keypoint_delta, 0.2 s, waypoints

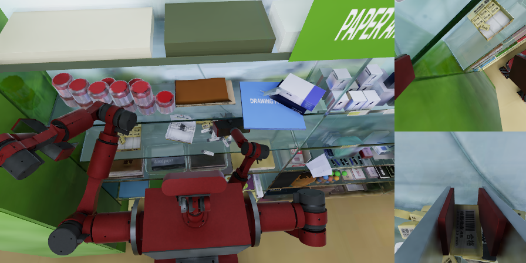R 135 961 696, -23 43 87, 97 9 21, 21. L -479 721 428, -5 83 56, 80 37 -47, 92. Camera 1051, 0 85 53, 100 0 0

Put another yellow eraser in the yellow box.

R495495495512499505501498500 L500500500500500500500500500
